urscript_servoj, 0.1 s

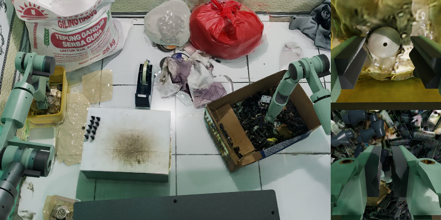R joints 134 -72 -103 -53 31 94 -49, 528 -388 50, -2 -2 -100, 88 -47 0, 10. L joints 33 90 -97 -29 0 78 -99, 652 449 58, 12 7 -99, 99 -4 11, 45. Camera 13 37 1355, 40 -2 -92, -6 -100 0
servoj([2.3439, -1.2518, -1.7894, -0.9232, 0.5444, 1.6439, -0.8494]) # right
rq_move(222) # right
servoj([0.5794, 1.5735, -1.6877, -0.4986, 0.0020, 1.3528, -1.7273]) # left
rq_move(104) # left

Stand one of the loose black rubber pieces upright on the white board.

servoj([2.3380, -1.2485, -1.7837, -0.9368, 0.5485, 1.6463, -0.8445]) # right
rq_move(237) # right
rq_move(98) # left
